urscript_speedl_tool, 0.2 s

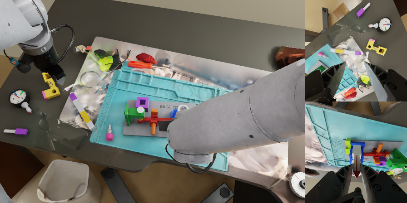R 91 663 288, 3 87 50, -100 1 3, 16. L -291 621 423, 0 100 -1, -68 1 74, 46. Camera 790, 0 88 48, 100 0 0

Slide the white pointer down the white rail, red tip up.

speedl(in_tool([0.005, -0.001, 0.016, 0.00, 0.00, 0.00]), a=5) # right
rq_move(255) # right
speedl(in_tool([0.000, 0.000, 0.000, 0.00, 0.00, 0.00]), a=5) # left
rq_move(112) # left
